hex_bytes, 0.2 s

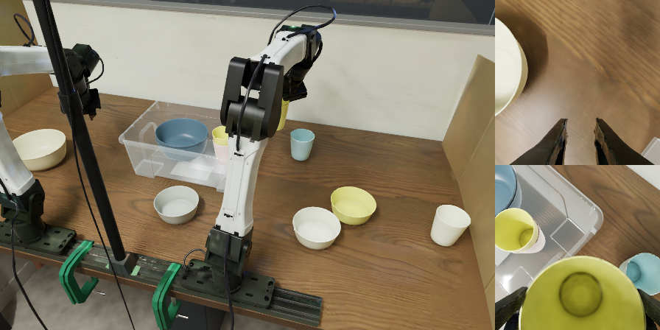R 78 486 905, -26 83 49, 90 2 44, 76. L -482 567 949, -19 89 42, 94 3 35, 23. Camera 728, 0 62 79, 100 -1 0

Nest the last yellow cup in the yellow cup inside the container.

9205D48BB7C37F384356885861A9AE8BD810815C05
